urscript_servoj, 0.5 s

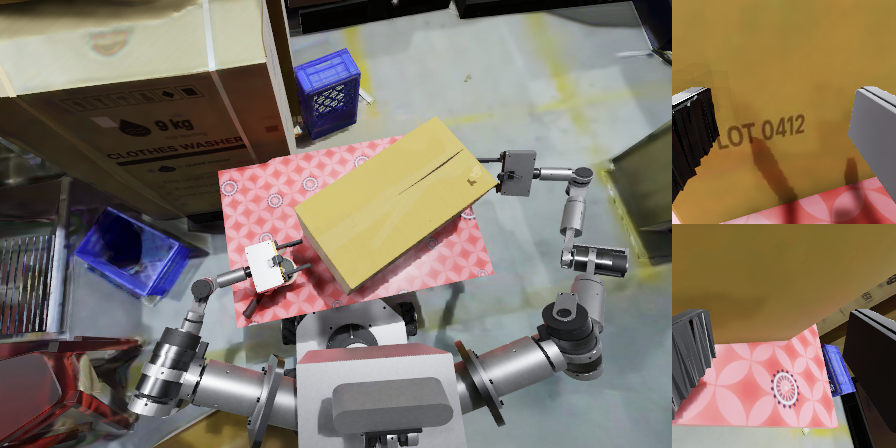R joints 131 -48 -76 -18 102 99 -149, 542 -447 143, 27 89 -36, 75 4 66, 72. L joints 94 97 -90 -108 -87 55 77, 298 159 145, 27 -96 -8, -96 -27 -2, 72. Camera 103 65 1116, 28 -2 -96, -7 -100 0
servoj([2.2791, -0.8431, -1.3191, -0.3195, 1.7767, 1.7350, -2.6076]) # right
rq_move(1) # right
servoj([1.6441, 1.6897, -1.5765, -1.8933, -1.5214, 0.9625, 1.3472]) # left
rq_move(0) # left

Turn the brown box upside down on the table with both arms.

servoj([2.3370, -0.8528, -1.3487, -0.3123, 1.7368, 1.7009, -2.5917]) # right
servoj([1.6936, 1.6798, -1.4964, -1.9267, -1.5034, 0.8723, 1.3650]) # left
